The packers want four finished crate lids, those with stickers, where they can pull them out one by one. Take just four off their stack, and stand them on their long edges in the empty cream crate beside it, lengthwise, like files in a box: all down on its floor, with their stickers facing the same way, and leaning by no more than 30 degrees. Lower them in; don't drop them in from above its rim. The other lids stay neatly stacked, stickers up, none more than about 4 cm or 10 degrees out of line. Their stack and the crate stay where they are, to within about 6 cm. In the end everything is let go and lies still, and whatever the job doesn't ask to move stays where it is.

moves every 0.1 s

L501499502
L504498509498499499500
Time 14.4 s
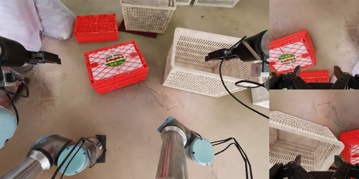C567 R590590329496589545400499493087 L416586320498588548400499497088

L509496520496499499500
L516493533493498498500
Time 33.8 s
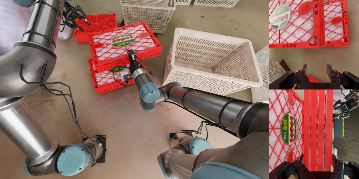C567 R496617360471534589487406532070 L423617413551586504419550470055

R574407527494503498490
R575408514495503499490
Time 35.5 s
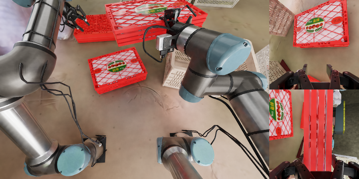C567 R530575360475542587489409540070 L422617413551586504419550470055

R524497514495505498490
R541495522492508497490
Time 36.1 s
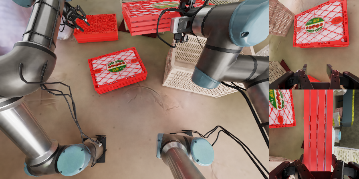C567 R549572369487553583490415553069 L422617413551586504419550470055

R612484518477518497490
R618482508476519498490
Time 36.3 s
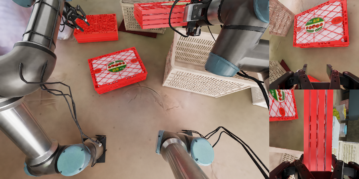C567 R562570372494561579493421561069 L422617413551586504419550470055

R619481496475519500490
R617480484475519501490
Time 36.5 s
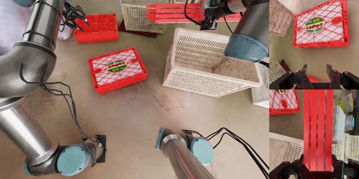C567 R576568373500569572498428569069 L422617413551586504419550470055

R611479473476518503490
R602479465477517504490
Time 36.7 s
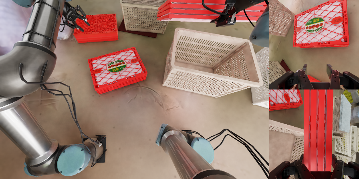C567 R590565371505576565504435576069 L422617413551586504419550470055

R591480459479515505490
R578482457481514505490
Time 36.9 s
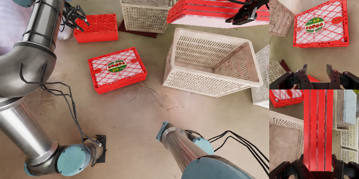C567 R602562366508582557510442581069 L422617413551586504419550470055

R564484458484512505490
R549487463487510505490
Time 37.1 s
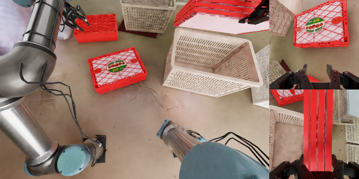C567 R609561363509585552514447584069 L422617413551586504419550470055

R535490472490507504490
R522494482494504503490
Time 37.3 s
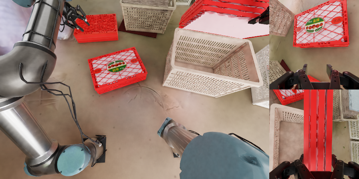C567 R615559358509588547519452586069 L422617413551586504419550470055

R512497490496502502490
R506499495
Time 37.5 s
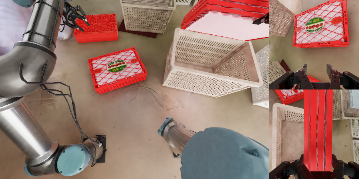C567 R617558356509589545521454586069 L422617413551586504419550470055

R503501498
hold
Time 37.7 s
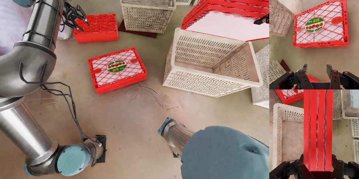C567 R617558356509589544521455587069 L422617413551586504419550470055

hold
hold
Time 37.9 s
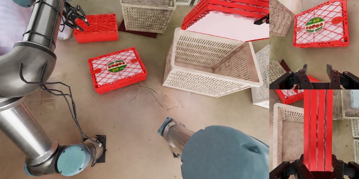C567 R617558356509589544521455587069 L422617413551586504419550470055

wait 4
R502521501496501501490
R507572500484501505490
R508637492469502509490
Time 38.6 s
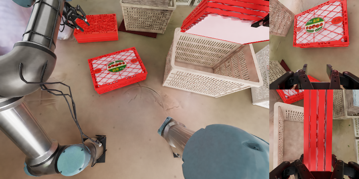C567 R618564356508591540522459589069 L422617413551586504419550470055

R506627491471501509490
R503600491477501507490
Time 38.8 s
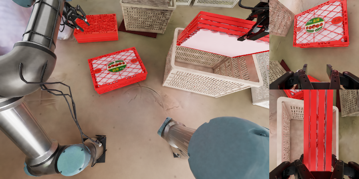C567 R620581355505596527524472593069 L422617413551586504419550470055

R497623478470500508490
R491638466465499509490
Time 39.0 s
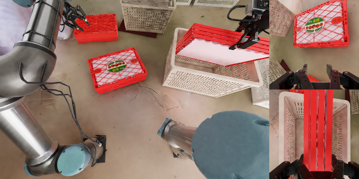C567 R620594354502598517525483595069 L422617413551586504419550470055

R491618469470499508490
R489604467473498507490
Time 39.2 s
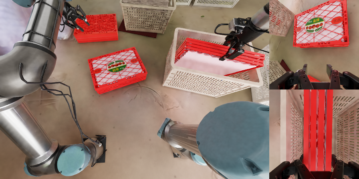C567 R619610350498600503525498597069 L422617413551586504419550470055

R491567476482499504490
R494541484489499502490
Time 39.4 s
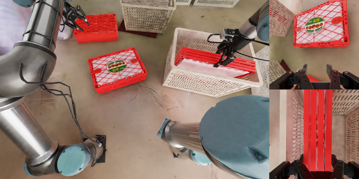C567 R618618347497600496524505597069 L422617413551586504419550470055

R496522491494499501490
R498511495497500501490
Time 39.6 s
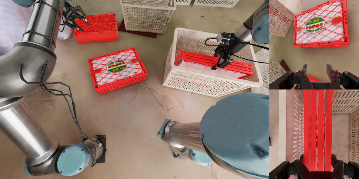C567 R617623345496600491524509597069 L422617413551586504419550470055

R499505497
R499503498
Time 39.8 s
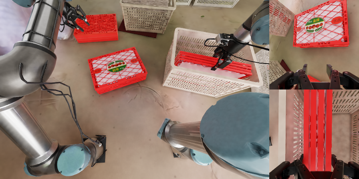C567 R617624345496599491524510597069 L422617413551586504419550470055

R499501499
hold
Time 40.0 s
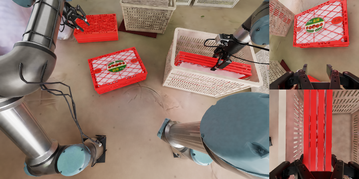C567 R617624345496599490524510597069 L422617413551586504419550470055

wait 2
R500500500
R500501501
R500502501
R501503500
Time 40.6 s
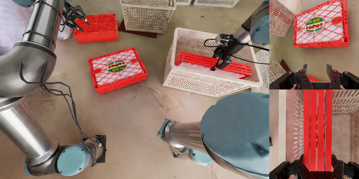C567 R617624345495599490524511597069 L422617413551586504419550470055

R501504500
R501504500
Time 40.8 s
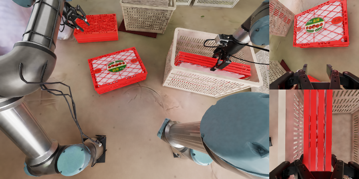C567 R617625345495599490524511597069 L422617413551586504419550470055

R500504500
R500504500
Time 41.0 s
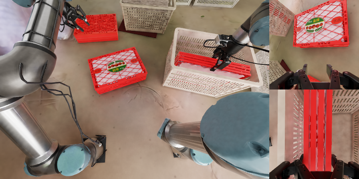C567 R617625345495599490524511597069 L422617413551586504419550470055

R500504500
R501503500
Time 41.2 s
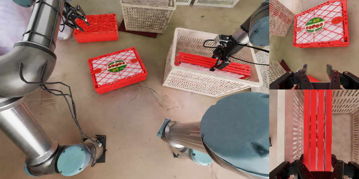C567 R617625345495599490524510597069 L422617413551586504419550470055

R501502500
hold
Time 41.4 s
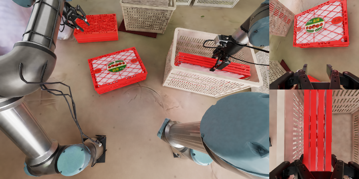C567 R617626345495599490524510597069 L422617413551586504419550470055

hold
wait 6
R500500500500500500519
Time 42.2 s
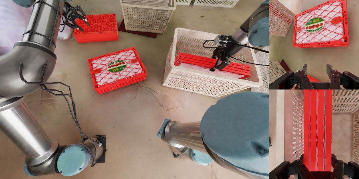C567 R617626345496599490524510597069 L422617413551586504419550470055

R500500500500500500519
R500497500500500500519
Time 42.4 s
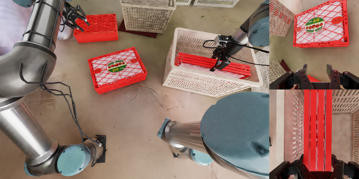C567 R617626345496599490524511597070 L422617413551586504419550470055

R500495500500500500519
R500489500500500500517
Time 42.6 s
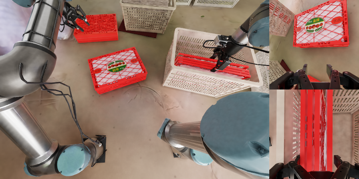C567 R617626345496599490524511597086 L422617413551586504419550470055

R500484500
R500479500
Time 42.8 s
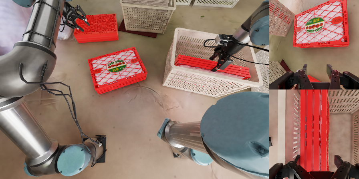C567 R617624345495599490524511597087 L422617413551586504419550470055

R500476500
R500475500
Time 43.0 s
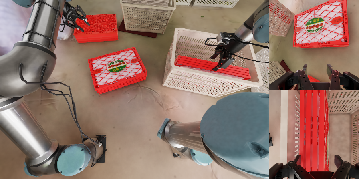C567 R617622345496599490524511597087 L422617413551586504419550470055

R500474500
R500474500
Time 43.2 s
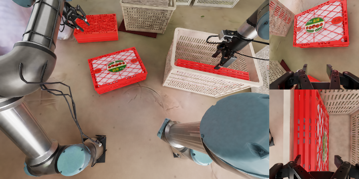C567 R617619345496599490524511597087 L422617413551586504419550470055

R500474500
R500474500
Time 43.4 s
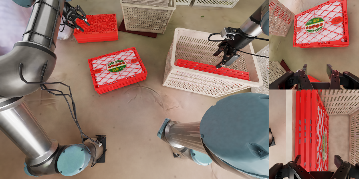C567 R617616345496599490524511597087 L422617413551586504419550470055

R500474500
R500473500
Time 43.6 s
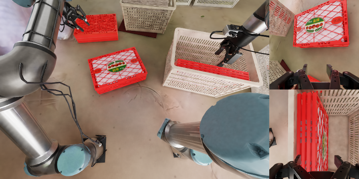C567 R617614345496599490524511597087 L422617413551586504419550470055

R500473500
R499479500
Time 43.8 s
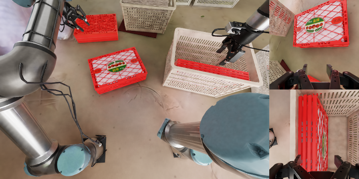C567 R617610345496599490524511597087 L422617413551586504419550470055

R499486500
R499492500
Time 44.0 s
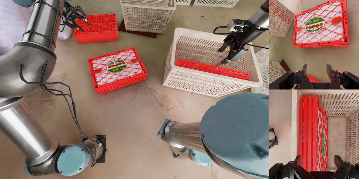C567 R617608345496599490524511597087 L422617413551586504419550470055

R500496500
R500498500
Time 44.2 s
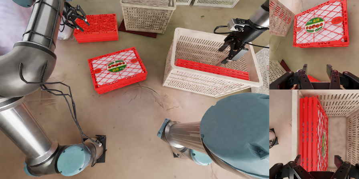C567 R617607345496599490524510597087 L422617413551586504419550470055

hold
hold
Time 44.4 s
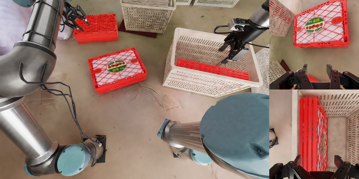C567 R617607345496599490524510597087 L422617413551586504419550470055

hold
hold
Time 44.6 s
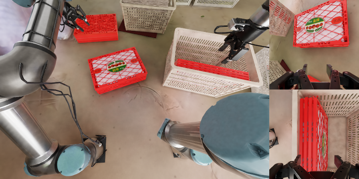C567 R617607345496599490524511597087 L422617413551586504419550470055

hold
hold
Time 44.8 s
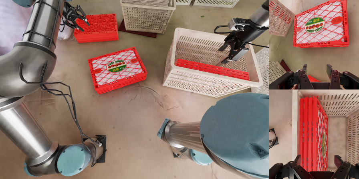C567 R617607345496599490524511597087 L422617413551586504419550470055

hold
hold
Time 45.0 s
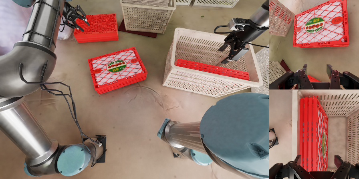C567 R617607345496599490524511597087 L422617413551586504419550470055

hold
hold
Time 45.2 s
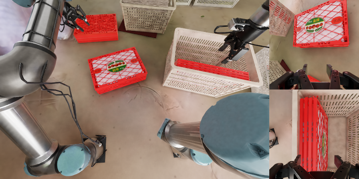C567 R617607345496599490524511597087 L422617413551586504419550470055

hold
hold
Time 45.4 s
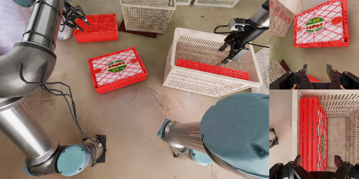C567 R617607345496599490524511597087 L422617413551586504419550470055

done
